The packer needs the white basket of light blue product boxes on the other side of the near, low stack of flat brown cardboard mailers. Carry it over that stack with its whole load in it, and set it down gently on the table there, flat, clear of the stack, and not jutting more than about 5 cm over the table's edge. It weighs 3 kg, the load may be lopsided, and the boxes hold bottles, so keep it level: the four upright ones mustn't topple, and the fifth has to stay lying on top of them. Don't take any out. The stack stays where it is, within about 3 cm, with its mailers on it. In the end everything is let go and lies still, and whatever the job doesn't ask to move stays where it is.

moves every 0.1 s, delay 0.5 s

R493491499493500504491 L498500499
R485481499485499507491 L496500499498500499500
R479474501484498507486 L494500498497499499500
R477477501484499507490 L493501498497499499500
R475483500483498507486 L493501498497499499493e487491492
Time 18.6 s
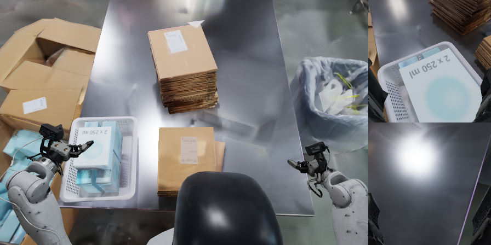C562 R629759351471556577594502534121e631727226 L407722358539526588591501459120e415740240

R474484500483498507490 L492501498497499499493e485489491
R475485500483499507486 L493503497497500499492
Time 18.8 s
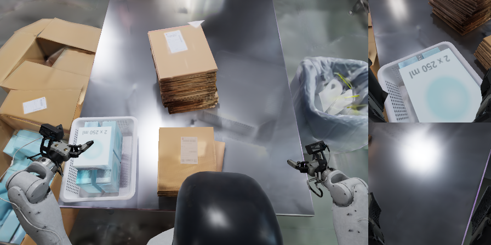C562 R627758350468561572594510533116e633726227 L407722358539527588591500459120e415740240

R473485500484499508490e505483530 L493504497496499499495
R473486501484499508486e502487530 L491503497496499499493
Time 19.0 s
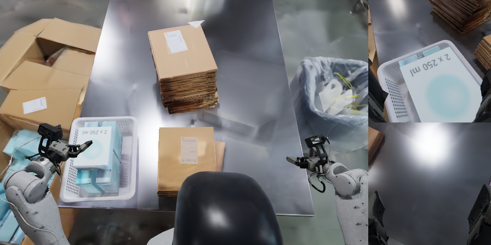C562 R623753350464568564593519531107e637721232 L406722358539528588591498460120e414739239

R475489499483499507490 L491501497496499498500
R471488501484499508486 L489502497496499498494
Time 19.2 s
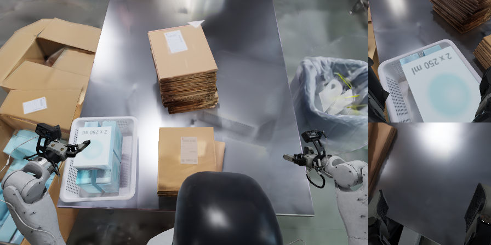C562 R617750349459574554591529529099e639717238 L404722357539529587592497460116e411737238

R468489501484499509490 L490503497496499499500
R470490500484499509486 L489503496496499498493e490490495
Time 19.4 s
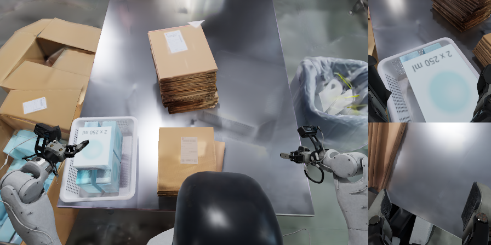C562 R611748348454578544589538525091e640714244 L403723357539531587592495461112e409736237

R474492499483499507490 L489503496496499498495e489490495
R475493499483500507485 L488504496495498499492
